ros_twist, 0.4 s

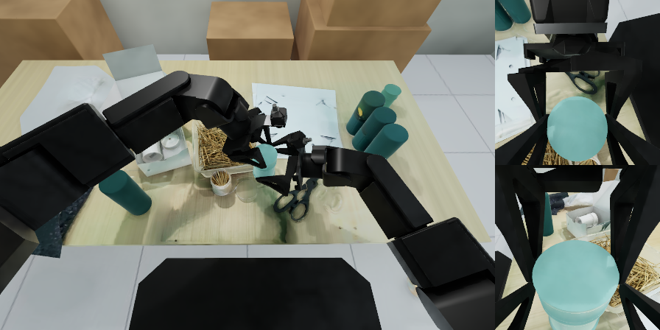R 491 -23 152, 23 92 -31, 97 -24 0, 89. L 491 -18 194, -16 -59 -79, -97 26 0, 57. Base. Camera 220 24 612, 50 -1 -86, 0 -100 1

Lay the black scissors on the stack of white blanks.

right_twist: {linear: {x: -0.008, y: -0.151, z: -0.036}, angular: {x: -0.17, y: 0.31, z: -0.52}}
right_gripper: {position: 0.090}
left_twist: {linear: {x: 0.081, y: 0.187, z: -0.007}, angular: {x: 0.05, y: 0.00, z: 0.48}}
left_gripper: {position: 0.046}
cmd_vel: {linear: {x: 0.000, y: 0.000}, angular: {z: 0.000}}
